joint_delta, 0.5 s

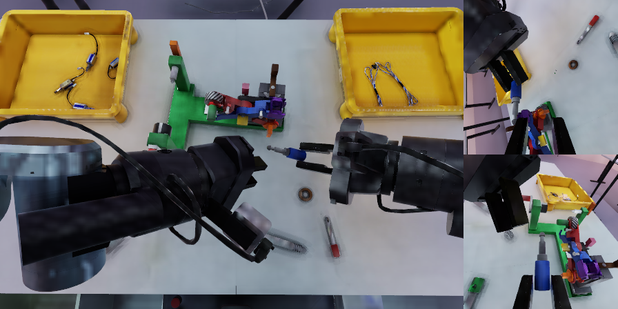R joints -19 -82 39 -129 55 -14 -3, 258 -110 215, 28 83 -48, 96 -20 20, 16. L joints -54 60 -67 -142 21 43 122, 229 -31 224, 27 -75 -60, -57 38 -73, 22. Camera 143 3 602, 29 0 -96, 1 -100 0

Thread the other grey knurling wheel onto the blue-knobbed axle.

R500500500500500500500484 L366374337621615740444501
